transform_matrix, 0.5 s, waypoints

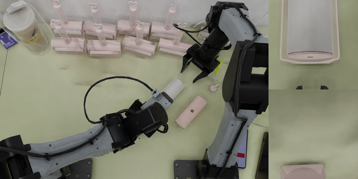R 315 -188 39, -42 36 -84, -68 -74 2, 50. L 187 -62 54, 45 -40 -79, -68 -73 -1, 13. Camera 46 -4 812, 26 1 -96, 2 -100 0
right matrix: 0.606 -0.677 -0.417 0.315 -0.575 -0.736 0.358 -0.188 -0.549 0.023 -0.835 0.039; gripper: 0.050
left matrix: 0.577 -0.679 0.453 0.187 -0.546 -0.734 -0.403 -0.062 0.607 -0.015 -0.795 0.054; gripper: 0.013

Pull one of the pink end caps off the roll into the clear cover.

right matrix: 0.586 -0.683 -0.436 0.312 -0.554 -0.731 0.399 -0.178 -0.591 0.008 -0.806 0.049
left matrix: 0.578 -0.685 0.444 0.188 -0.553 -0.728 -0.406 -0.063 0.601 -0.011 -0.799 0.050
